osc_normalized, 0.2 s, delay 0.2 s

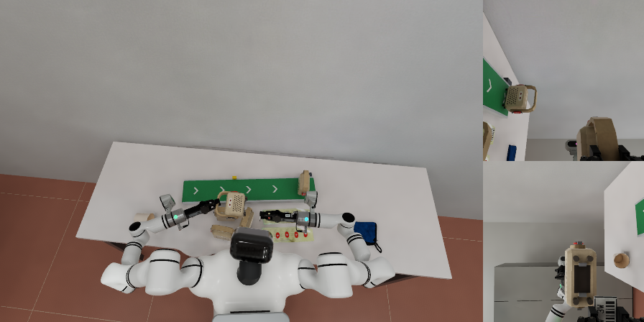R 248 -58 293, 10 99 -8, -1 -8 -100, 25. L 296 129 306, 38 -92 1, 1 1 100, 22. Camera -120 2 1398, 49 2 -87, 1 -100 -2

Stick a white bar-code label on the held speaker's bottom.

[-0.005, -0.002, 0.005, 0.002, -0.004, -0.003, 0.54, 0.000, 0.000, 0.000, 0.000, 0.000, 0.000, 1.00]
